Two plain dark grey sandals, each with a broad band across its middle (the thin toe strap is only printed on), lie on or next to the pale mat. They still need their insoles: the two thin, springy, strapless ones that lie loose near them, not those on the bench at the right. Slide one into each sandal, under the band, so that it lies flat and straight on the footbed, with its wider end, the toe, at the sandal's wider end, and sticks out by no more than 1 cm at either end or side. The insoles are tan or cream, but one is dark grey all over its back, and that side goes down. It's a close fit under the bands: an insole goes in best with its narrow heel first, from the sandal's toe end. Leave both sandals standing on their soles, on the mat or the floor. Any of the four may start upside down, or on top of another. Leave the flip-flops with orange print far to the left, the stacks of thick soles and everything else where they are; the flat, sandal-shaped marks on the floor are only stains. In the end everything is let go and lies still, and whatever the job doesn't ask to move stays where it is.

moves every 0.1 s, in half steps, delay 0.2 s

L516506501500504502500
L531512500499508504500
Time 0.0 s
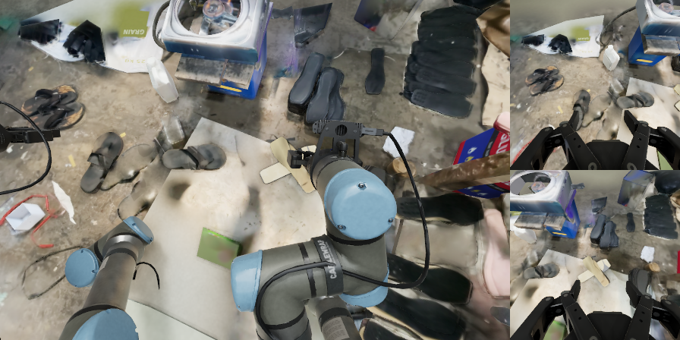C577 R534646299506587549599500489088 L352650318506589545599499490088

L571528499496524511500
L598540498494534519500
L628552500491554527500
L635558499490562531500
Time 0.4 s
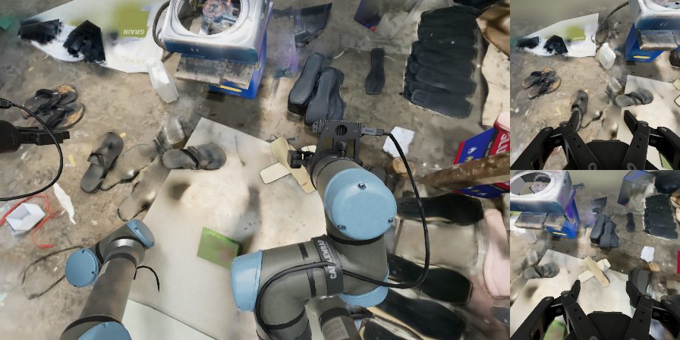C577 R534646299506587549599500489088 L360653318506590544598503481088

L642560501488576532500
L643560499488580532500
L642560501486588532500
L642558501486592532500
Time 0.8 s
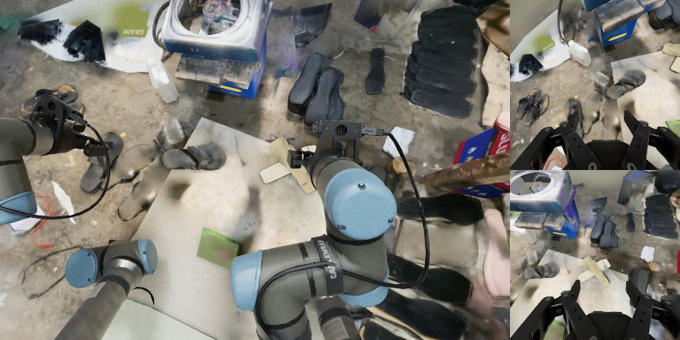C577 R534646299506587549599500489088 L388665318505594534576519438088

L642560501486596532500
L642560501484598530500
L642560501485600526500
L642560501484600521500
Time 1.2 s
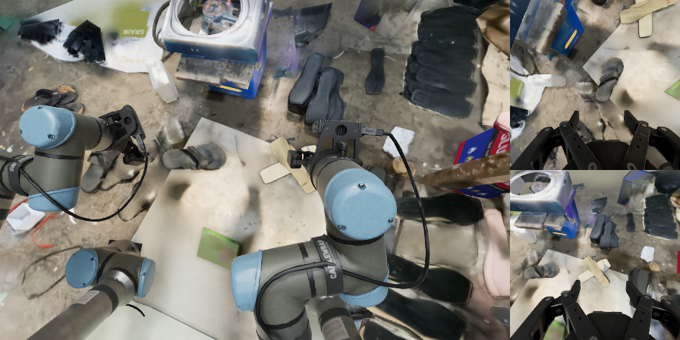C577 R534646299506587549599500489088 L410674318503597524531522408088

L641560498484596517500
L640562500483592515500
L641562498484586511500
L643564499484580509500
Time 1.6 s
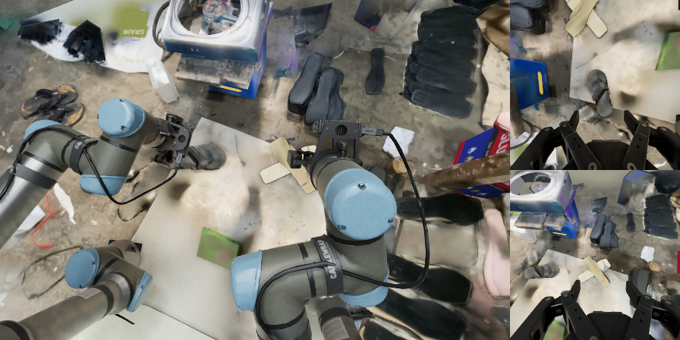C577 R534646299506587549599500489088 L439686318501599511462511408088

L636562500487568506500
L630560500489560504500
L608552500494540501500
L592544499496526501500
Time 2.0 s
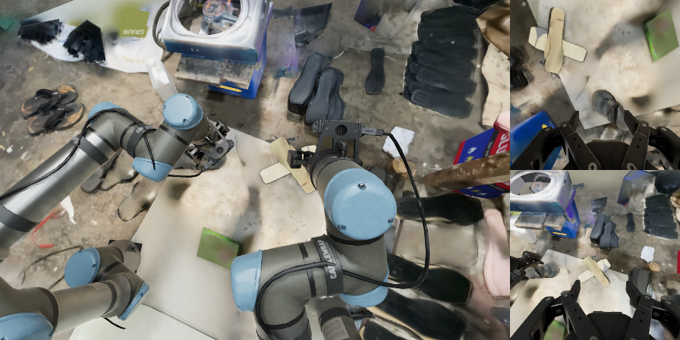C577 R534646299506587549599500489088 L461696318500600503428502431088

L596548500498510500500
L614556501
L632566501
L636570501
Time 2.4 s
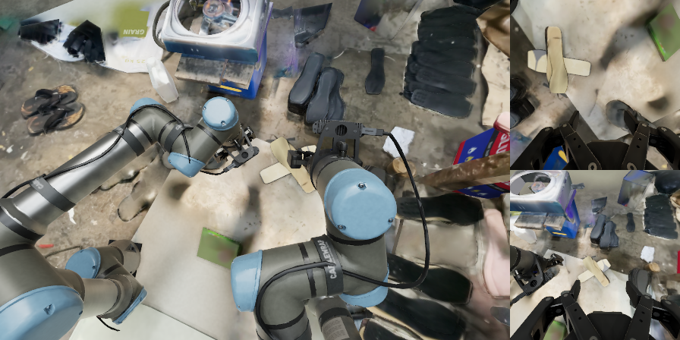C577 R534646299506587549599500489088 L482707318500600500418500443088

L636574500
L634578501
L630582500
L628586502
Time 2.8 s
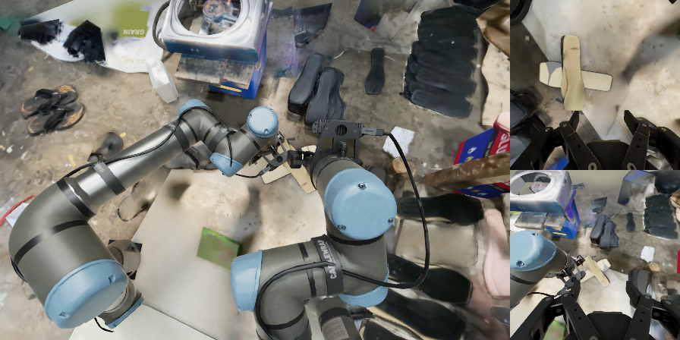C577 R534646299506587549599500489088 L507720318500600500418500443088

L606584500
L586580500
L549564499
L528548501
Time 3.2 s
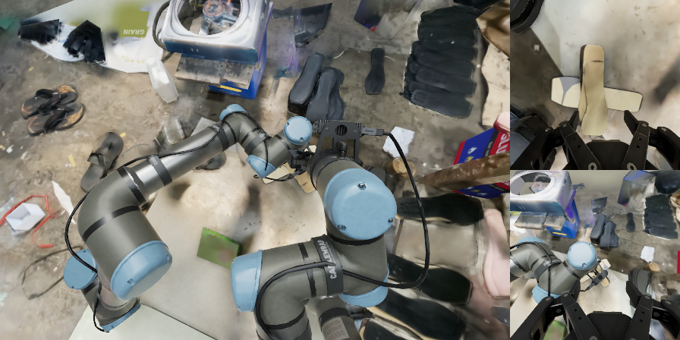C577 R534646299506587549599500489088 L527734318500600500418500443088

L506524501
L504512501
hold
hold
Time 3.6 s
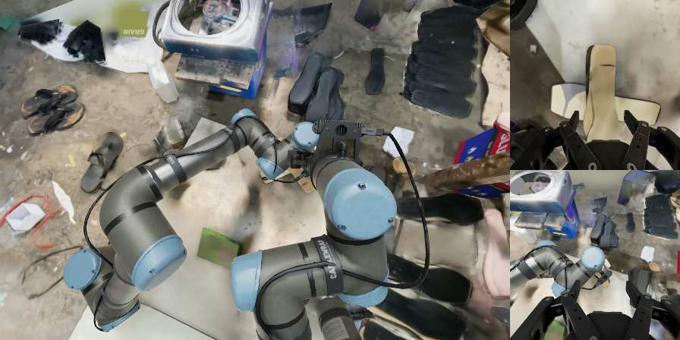C577 R534646299506587549599500489088 L530740318500600500418500443088

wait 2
L509508485
L517514473
L518528471
L512540482
L503538493
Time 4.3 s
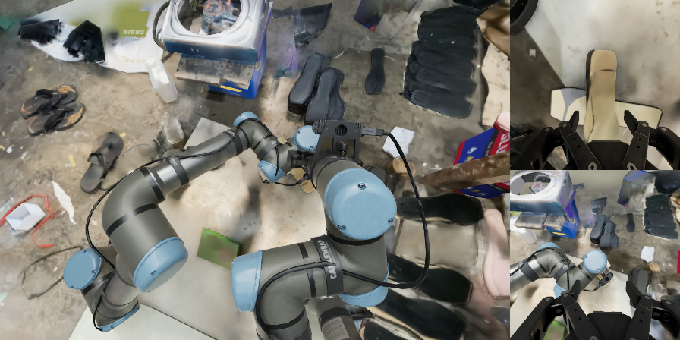C577 R534646299506587549599500489088 L533742314500600500418500443088

L501532496
L498516500
L498508500
L498502500500502502460
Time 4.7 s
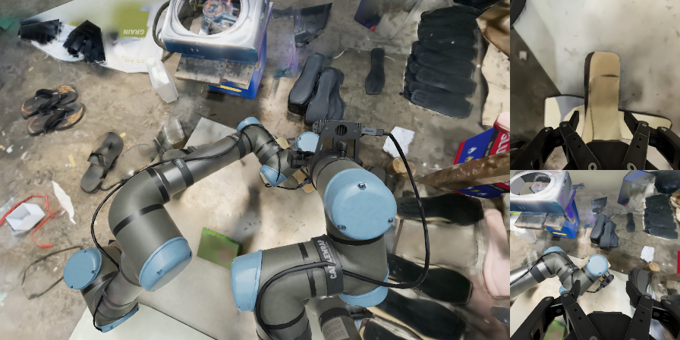C577 R534646299506587549599500489088 L533748314500600500418500443088

L498502500500502502460
L500502500500502500460
L500500500500500500460
L500500500500500500460
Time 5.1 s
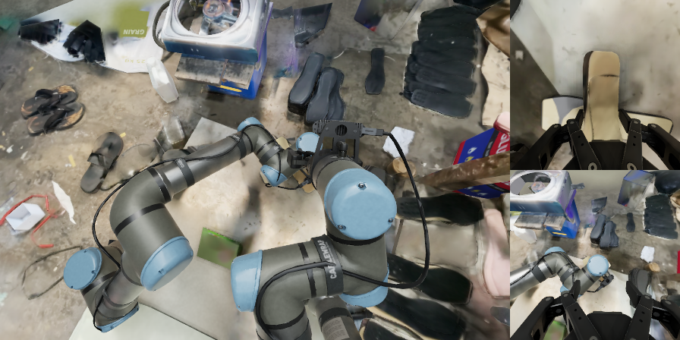C577 R534646299506587549599500489088 L533748314500600500417500444072

L498500500498500500460
hold
hold
hold
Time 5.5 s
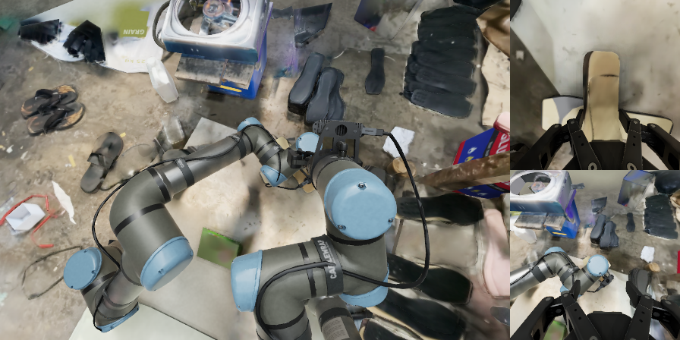C577 R534646299506587549599500489088 L533748314500600500417500444071

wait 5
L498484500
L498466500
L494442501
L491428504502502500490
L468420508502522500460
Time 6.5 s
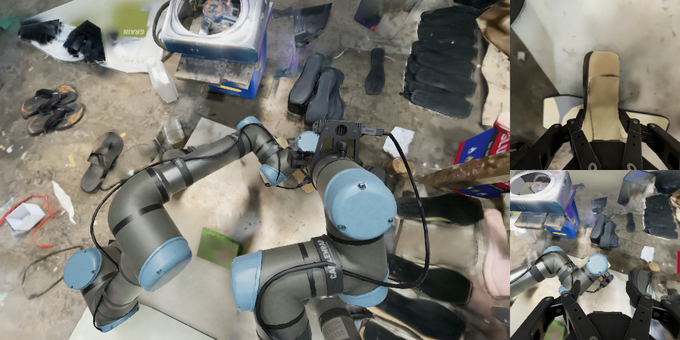C577 R534646299506587549599500489088 L533744313500600499417499444070

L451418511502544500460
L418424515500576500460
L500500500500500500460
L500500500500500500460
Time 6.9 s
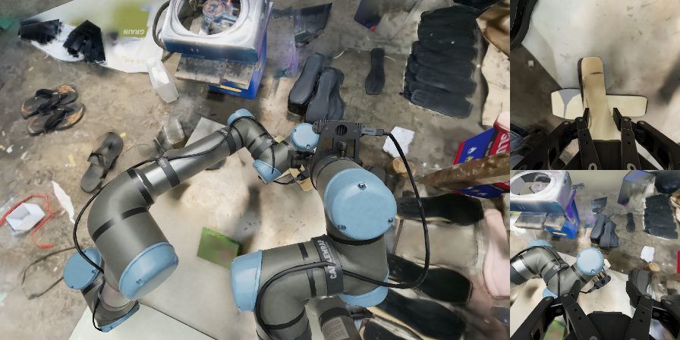C577 R534646299506587549599500489088 L525731315499600500406499465045

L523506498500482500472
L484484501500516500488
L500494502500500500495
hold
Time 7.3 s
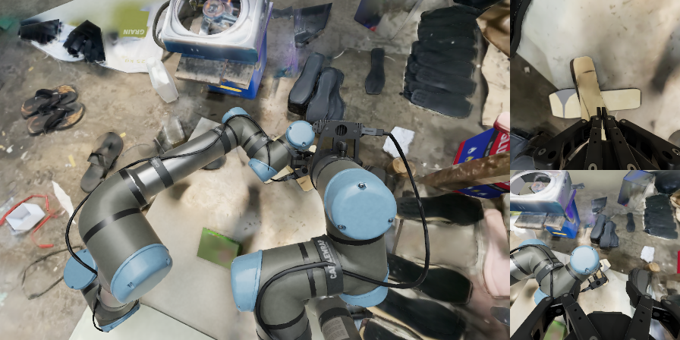C577 R534646299506587549599500489088 L525731315499600500406499465001

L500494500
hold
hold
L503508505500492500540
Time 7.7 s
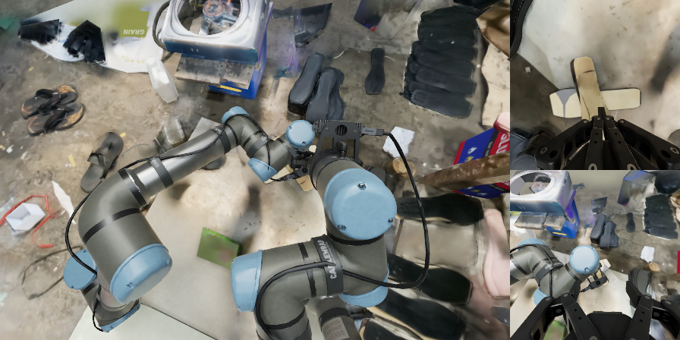C577 R534646299506587549599500489088 L525731315499600500406499465001

L508516510500486500540
L517532519500474498540
L520544524500466498540
L518540522500468498540
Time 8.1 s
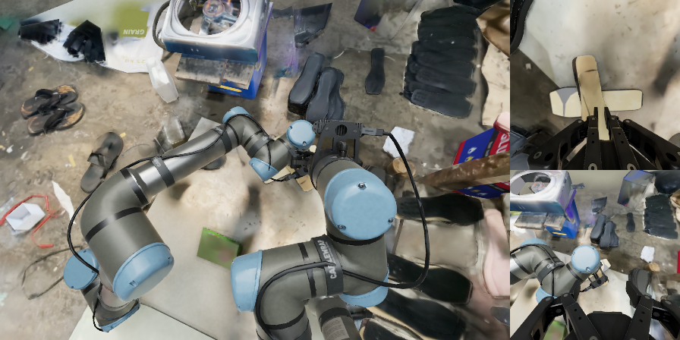C577 R534646299506587549599500489088 L526733316500600500409500458029

L513530515500478500540
L507514507500490500533
L503508505500496500520
L500502502500500500507
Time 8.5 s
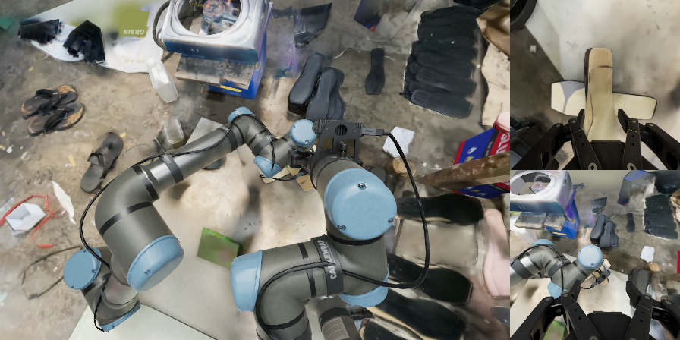C577 R534646299506587549599500489088 L529739319500600500417500444081

hold
hold
hold
L509510487
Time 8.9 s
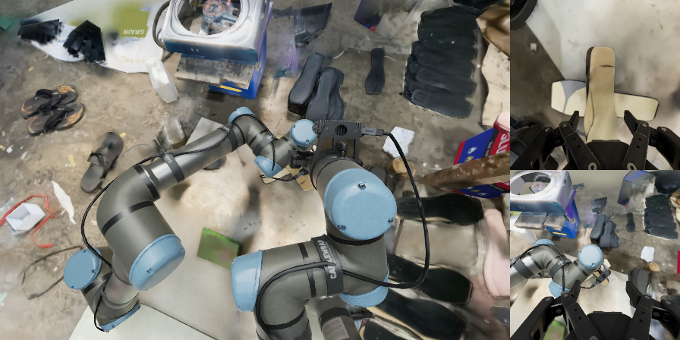C577 R534646299506587549599500489088 L529739319500600500417500444088

L517520473
L519536473
L512546482
L503544494
L501532496
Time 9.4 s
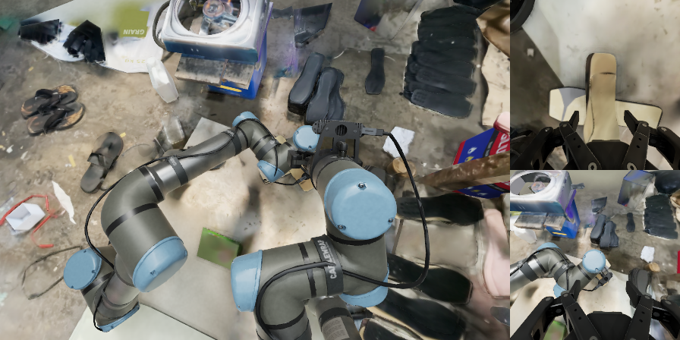C577 R534646299506587549599500489088 L531744316500600500417500444088

L500516498
L500508498
L500502498500500500460
L500502498500500500460
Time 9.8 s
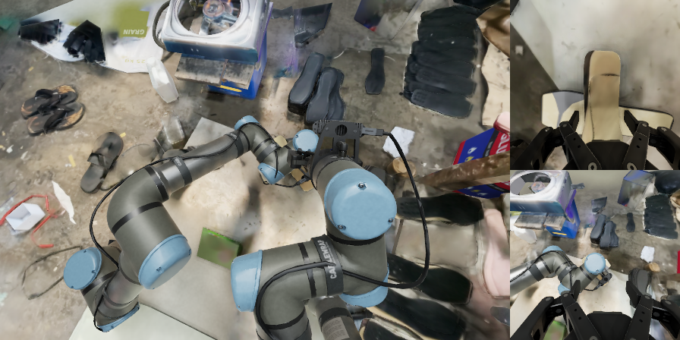C577 R534646299506587549599500489088 L531748316500600500417500444088

L498500500500500500460
L500500500500500500460
L500500500500500500460
L500500500500500502460
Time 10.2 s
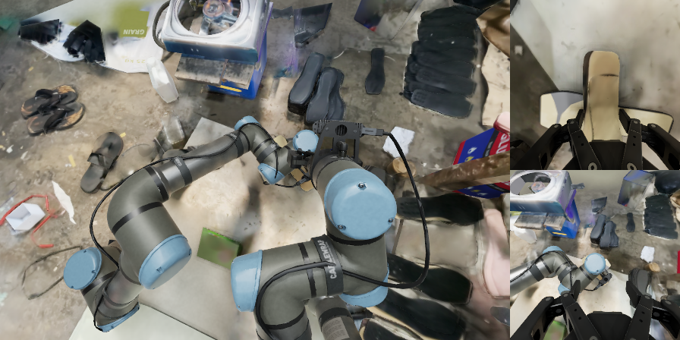C577 R534646299506587549599500489088 L531748315500600500417500444072

hold
hold
hold
hold
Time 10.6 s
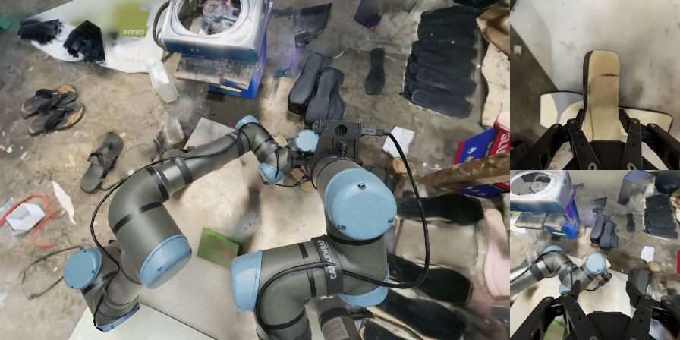C577 R534646299506587549599500489088 L531748315500600500417500444072

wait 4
L498482500
L498466500
L494442501
L493428505500502498490
L472420507500524498490
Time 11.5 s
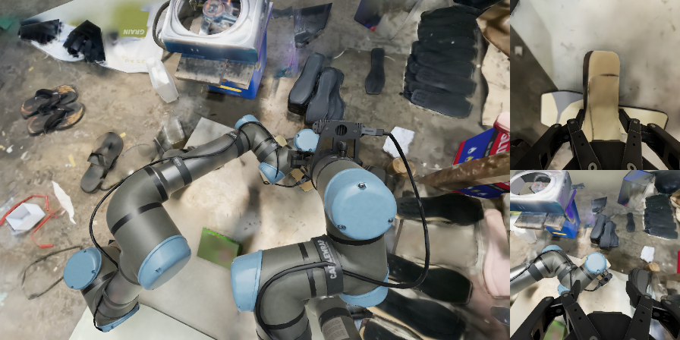C577 R534646299506587549599500489088 L531745315499600500417499444072

L455416510500544498490
L422422512500576498490
L405430517500592498490
L395446517500606498490
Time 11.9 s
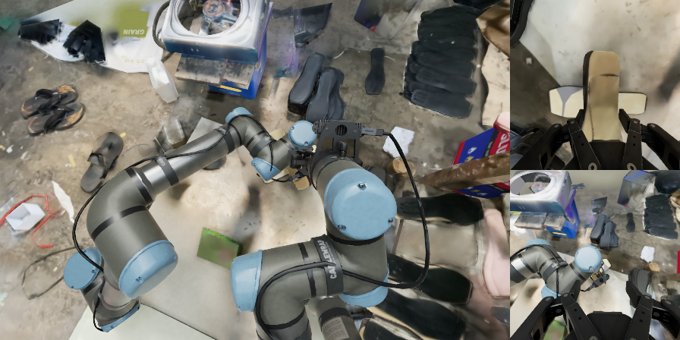C577 R534646299506587549599500489088 L523731316499600500406499465072

L399456517500606498490
L401468516500606498490
L401472516500606498490
L401476516502606498490
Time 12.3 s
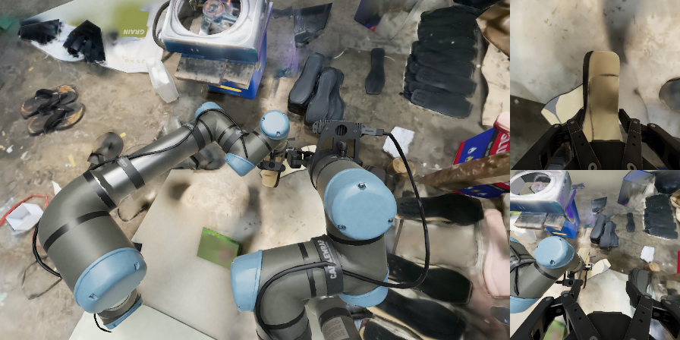C577 R534646299506587549599500489088 L504724319500600499405500531072

L399480515502606500490
L395482519500606500490
L388484519500606500490
L391486518500592498490
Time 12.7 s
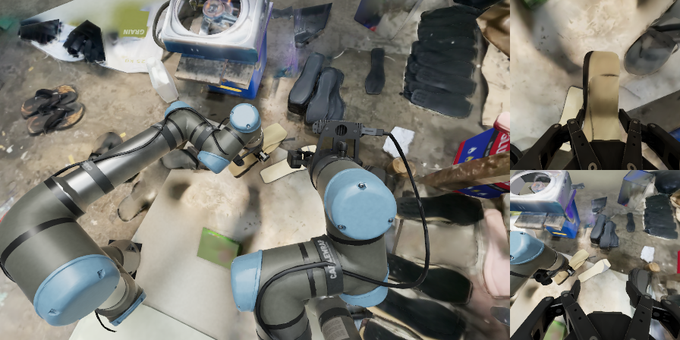C577 R534646299506587549599500489088 L486721322499600500445500584072

L395488517500578498490
L424490512500550498490
L445492510500532498490
L477494504502512498490
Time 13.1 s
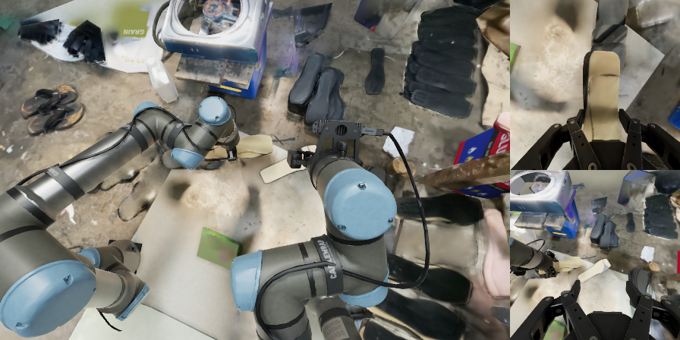C577 R534646299506587549599500489088 L467719325500600499494501600072

L489494502
L500496500
L500496500
L500496502
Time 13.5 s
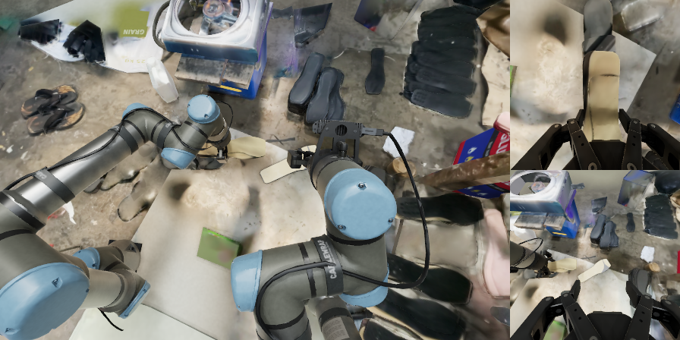C577 R534646299506587549599500489088 L464719325500600500499500600072

hold
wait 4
L500516500
L502534498
L502574498
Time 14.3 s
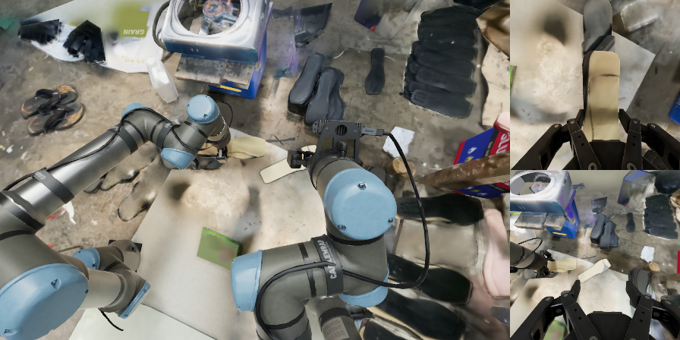C577 R534646299506587549599500489088 L464719326500600500499500600071

L502602498
L494616497
L488612498
L456578498
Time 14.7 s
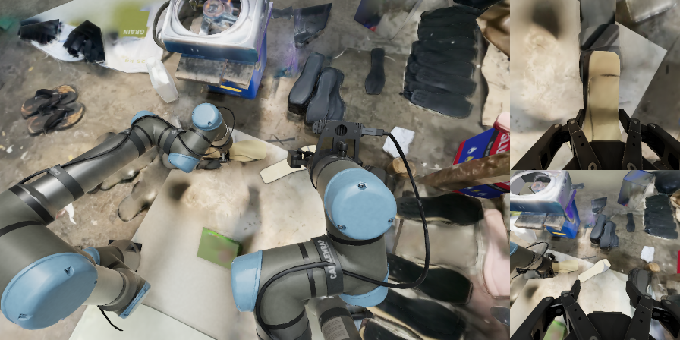C577 R534646299506587549599500489088 L464734326501600501499499600072

L429548499
L413518498
L419508499
L423502500
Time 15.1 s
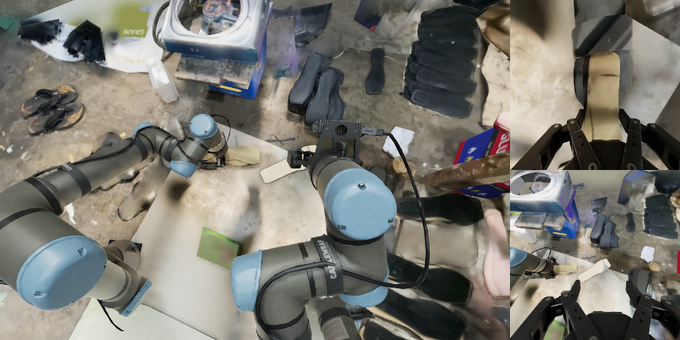C577 R534646299506587549599500489088 L454745325500600500499500600071

L423500500
L437500500
L451502501
L478502500498502500517
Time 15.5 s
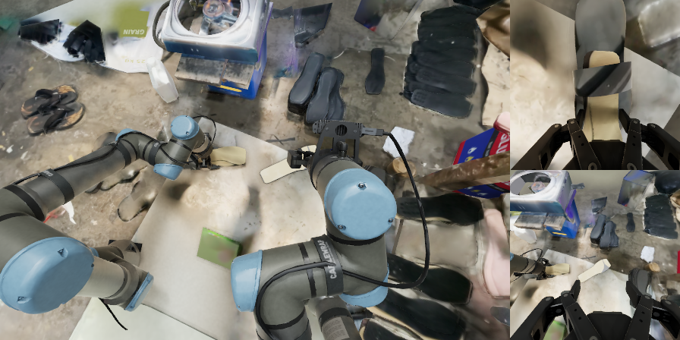C577 R534646299506587549599500489088 L440745325500600500499500600071

L490500500498502500517
L500500498498500500517
L500500500500500500510
hold
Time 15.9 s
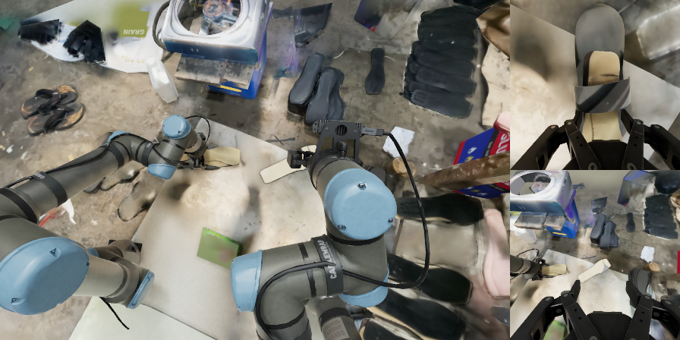C577 R534646299506587549599500489088 L437745325500600500500500600083

hold
hold
hold
hold
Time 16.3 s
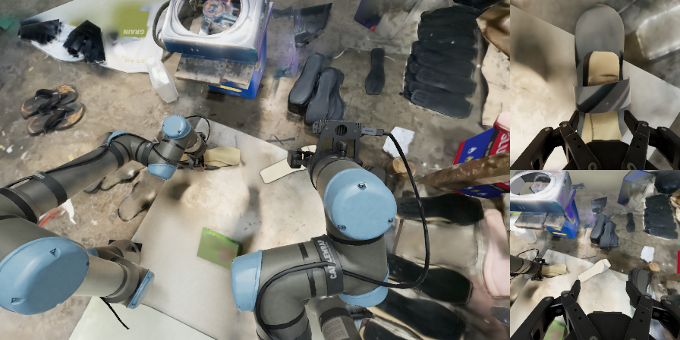C577 R534646299506587549599500489088 L437745325500600500500500600088

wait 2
L510486500
L520472500500502500500
L551470501500506500460
L573480502500508500460
L609492503500504500460
L626496500500502500469
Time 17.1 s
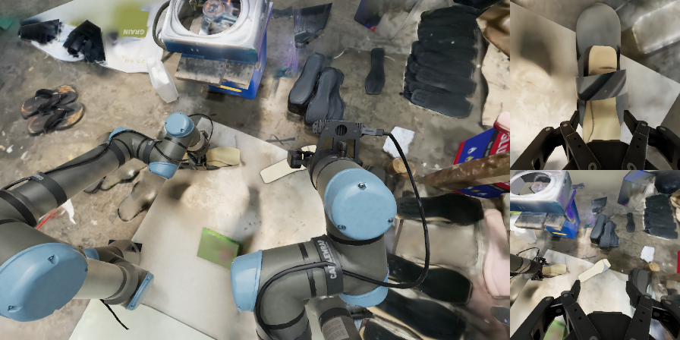C577 R534646299506587549599500489088 L444741325500600500503500600069

L642500501500500500486
L645502499500500500493
L620512500
L594520500
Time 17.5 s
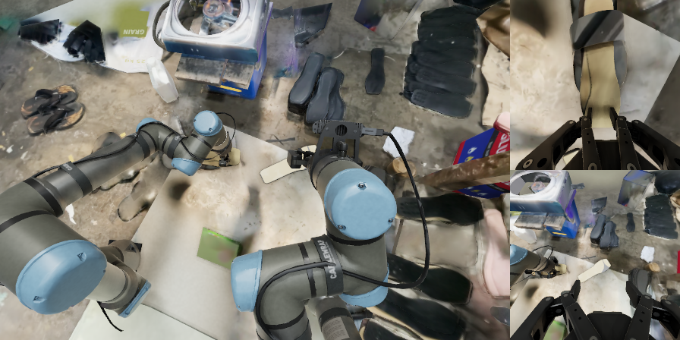C577 R534646299506587549599500489088 L465740326501600500503500600039

L543532500
L516536499
L482526499
L469514500
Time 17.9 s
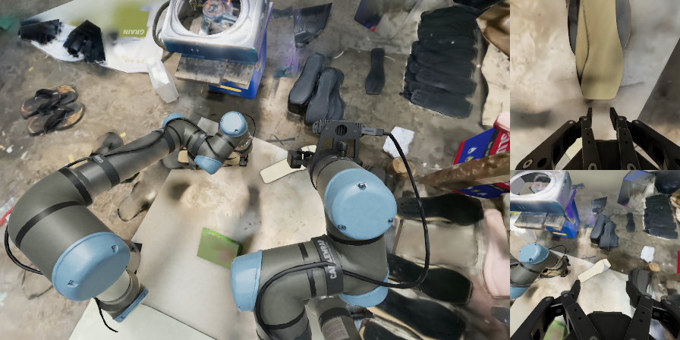C577 R534646299506587549599500489088 L480744326501600500503500600039

L449502500
L441496501
L435492500
L437492500
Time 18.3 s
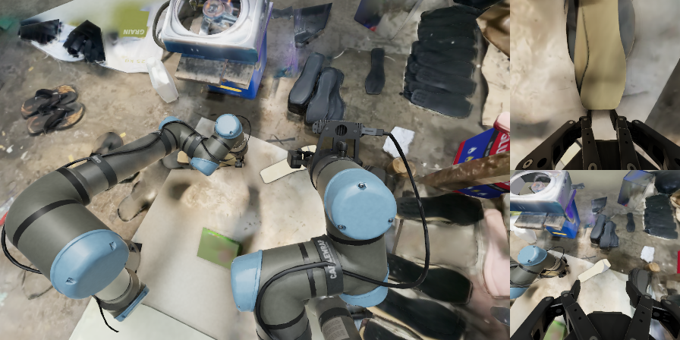C577 R534646299506587549599500489088 L474746325500600500503500600039

L447494500
L457496500
L467498502
L471498501
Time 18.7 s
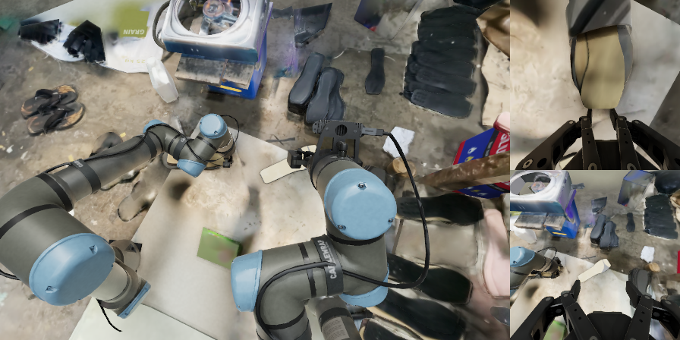C577 R534646299506587549599500489088 L463744325500600500503500600039

L484500501
L494498501
hold
hold
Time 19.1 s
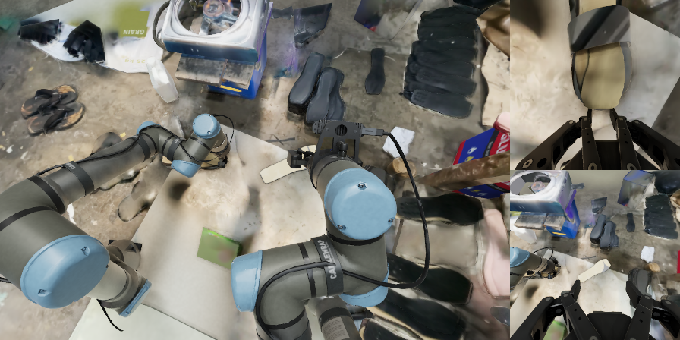C577 R534646299506587549599500489088 L460744325500600500503500600039

L504484501500500500540
L510468500500500500540
L535442499500498500540
L554426496500496500534
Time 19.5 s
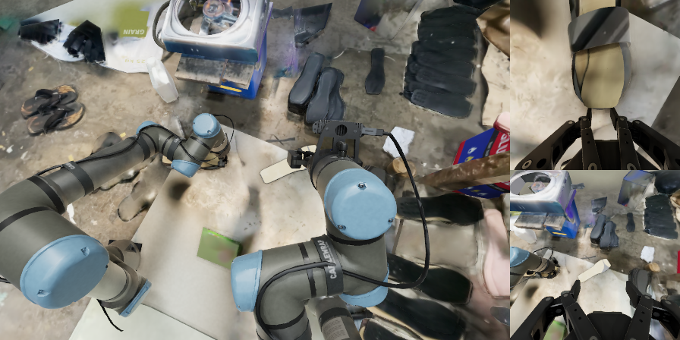C577 R534646299506587549599500489088 L460742325500600500503500600054

L595426492500488502521
L619436486500482502508
L646460483500472502500
L646478481500468502500
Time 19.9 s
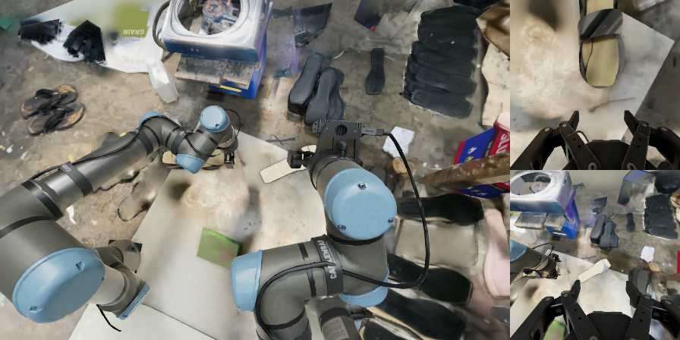C577 R534646299506587549599500489088 L475729324500600500497500600088

L652498480500466502500
L650508480500466502500
L648528481500466502500
L644542483500468502500
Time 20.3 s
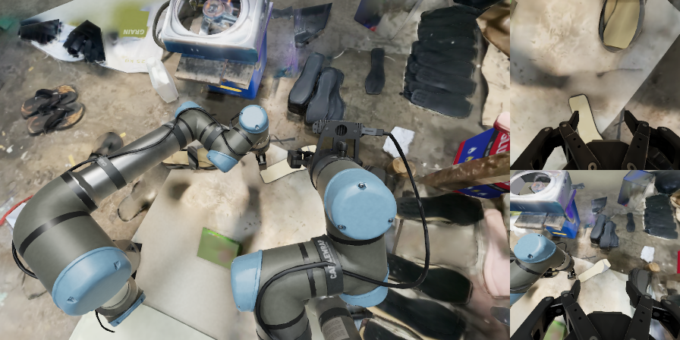C577 R534646299506587549599500489088 L503726321499600500476500597088

L617562486500474502500
L590570487500480500500
L546564493500488500500
L525548497500494500500
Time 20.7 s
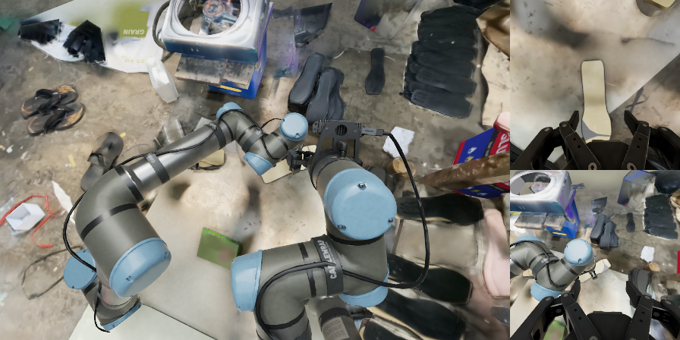C577 R534646299506587549599500489088 L525735318499600499460500592088

L504526499
L502514498
L500504500
L500504500
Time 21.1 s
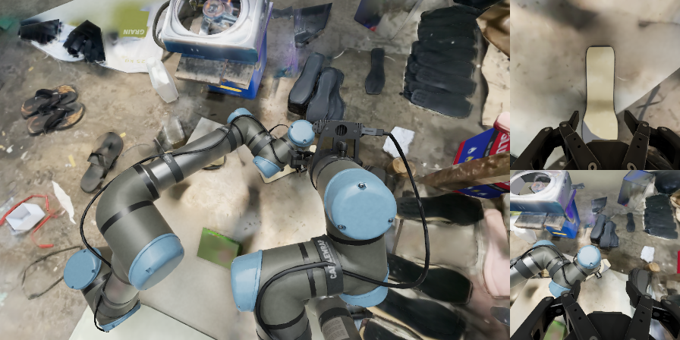C577 R534646299506587549599500489088 L528741318499600500457500590088

L500504500
L500504500
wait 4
L485510493
L470518486
L470534486500500502500
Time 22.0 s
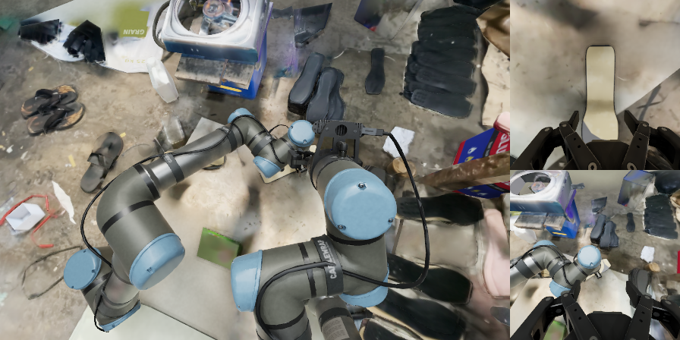C577 R534646299506587549599500489088 L528742317499600499457500590088

L483536495
L494536499
L494532497
L498516500
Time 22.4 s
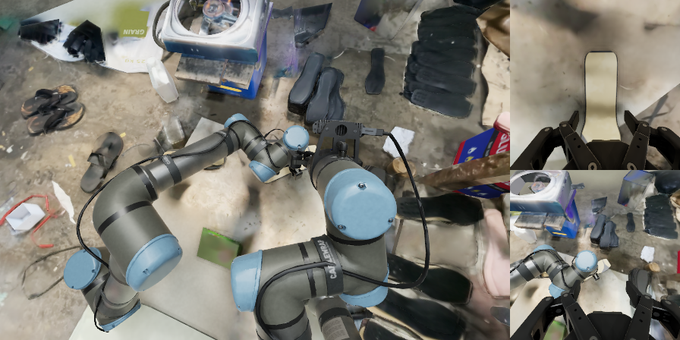C577 R534646299506587549599500489088 L524748315498600499457500590088

L498508500
L500502502500502500460
L500500502500502500460
L500500502500500500460
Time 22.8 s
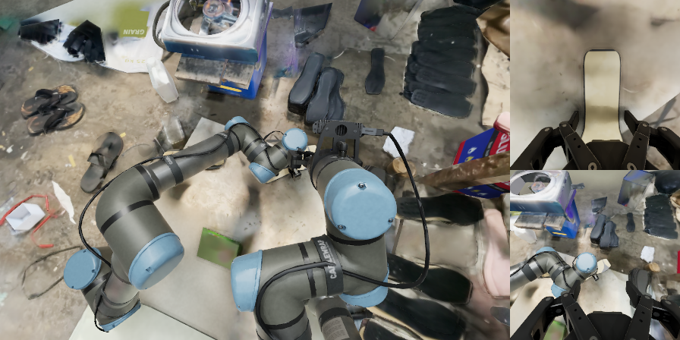C577 R534646299506587549599500489088 L523750315498600499457500591086

L498500500500500500460
L498500500500500500460
L498500500500500500460
hold
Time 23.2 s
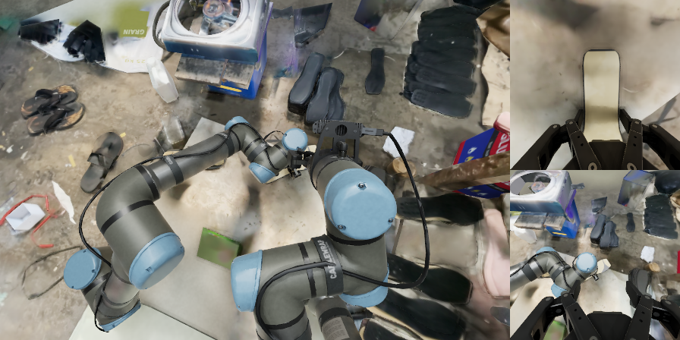C577 R534646299506587549599500489088 L523750315498600499458500591074

hold
hold
hold
hold
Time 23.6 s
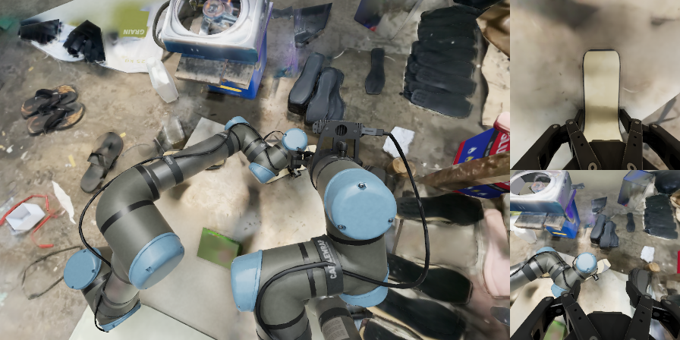C577 R534646299506587549599500489088 L523750315498600499457500590074

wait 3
L498484500
L498468500
L484426499
L473394501
L437378498
L411386497
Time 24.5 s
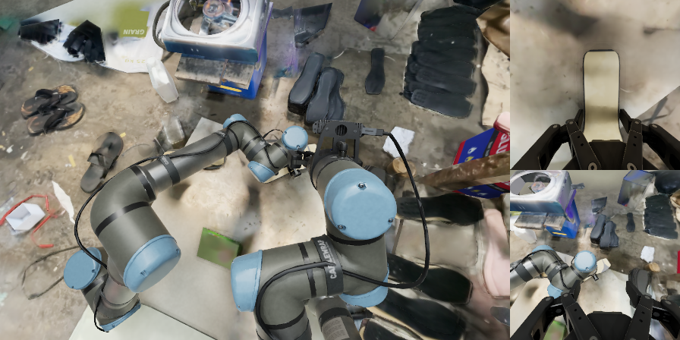C577 R534646299506587549599500489088 L521740315497600499457500590074

L382402498500496500490
L374414500500492500490
L363430502500486500490
L358438506502486498490
